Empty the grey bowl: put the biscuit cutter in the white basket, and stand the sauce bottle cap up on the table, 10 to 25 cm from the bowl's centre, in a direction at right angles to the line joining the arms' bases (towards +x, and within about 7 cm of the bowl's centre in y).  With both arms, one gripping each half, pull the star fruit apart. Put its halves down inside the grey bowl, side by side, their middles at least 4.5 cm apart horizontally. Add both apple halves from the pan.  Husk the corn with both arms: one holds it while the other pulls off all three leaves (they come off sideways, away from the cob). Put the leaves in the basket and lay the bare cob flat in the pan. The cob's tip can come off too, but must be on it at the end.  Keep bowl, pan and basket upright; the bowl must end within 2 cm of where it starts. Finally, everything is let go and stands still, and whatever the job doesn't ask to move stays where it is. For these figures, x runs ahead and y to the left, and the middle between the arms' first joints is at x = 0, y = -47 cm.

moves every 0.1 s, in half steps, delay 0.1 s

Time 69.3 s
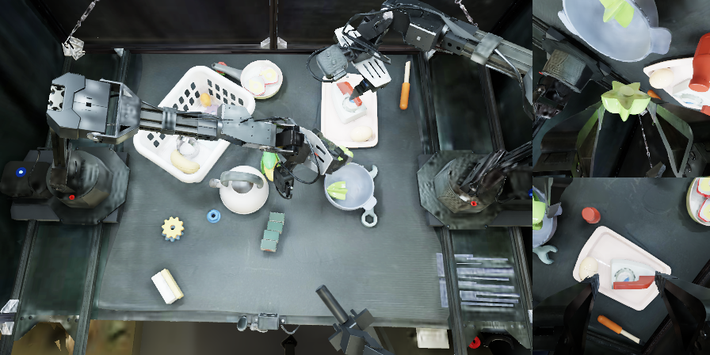C571 R542686369481598494450496587060 L547701337573568509450544575045

L538518463529526524490
L536514464528526523490
L524506471518518515490
L521502477516516511490
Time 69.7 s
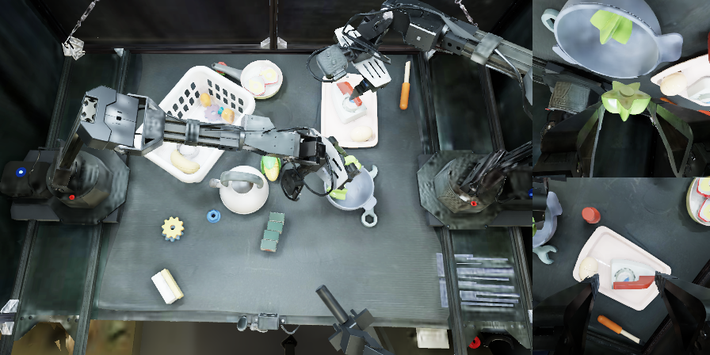C571 R542686369481598494450496587060 L552706333564576511455525586045

L522502479516516511490
L522502479516516511490
L516500481512514509490
L515494479510512505490
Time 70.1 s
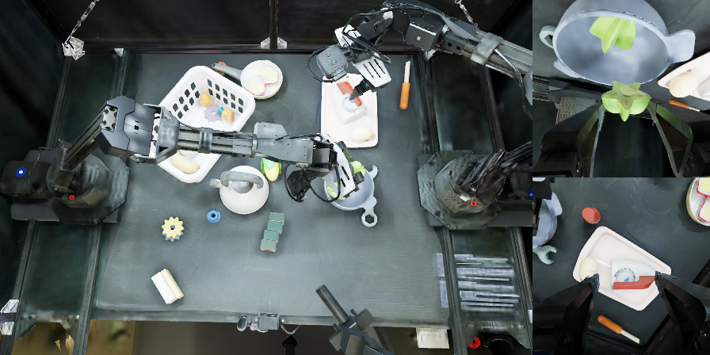C571 R542686369481598494450496587060 L556709330558581513462513591045

L516492483510510505490
L514494484510510505490
L515492482510512505490
L510490487508510502490
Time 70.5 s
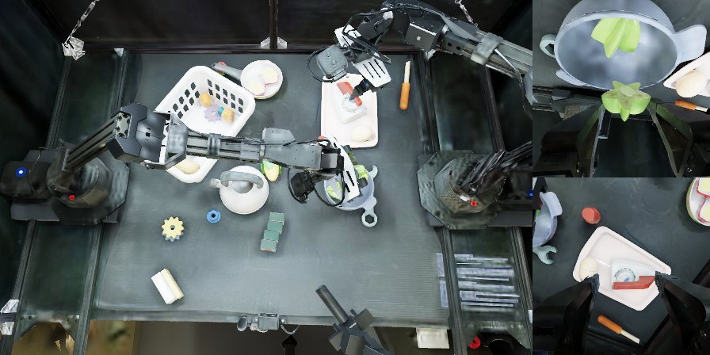C571 R542686369481598494450496587060 L558711329555582514466507594045

L507488489506506501490
L507484489504506500490
L505482490503506498490
L504484488
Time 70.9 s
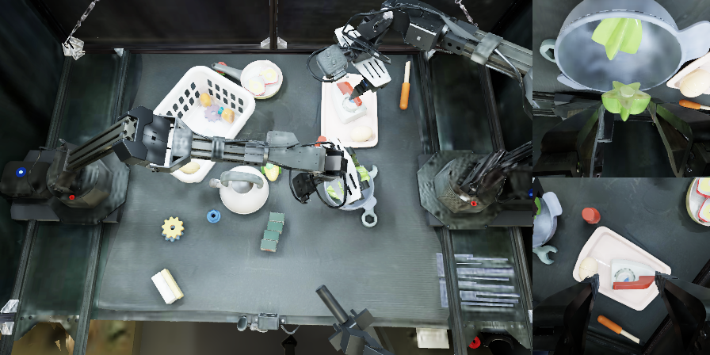C571 R542686369481598494450496587060 L559712328553583515468504595045

L503482489
L502482492
L504484491
L503484493
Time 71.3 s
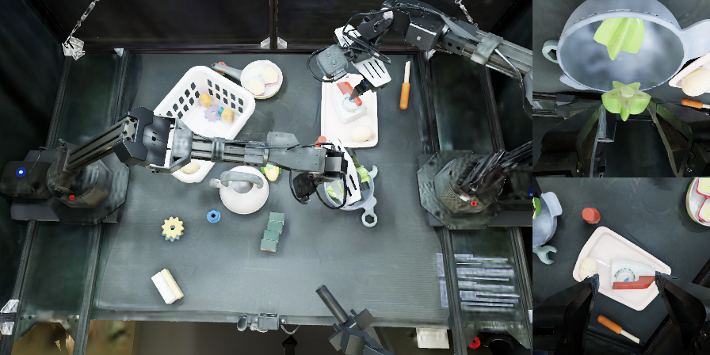C571 R542686369480598494450496587060 L560712327554583515469503595045

L502486499
L502488499
L501488502
L501490502
L501490502
L502490499
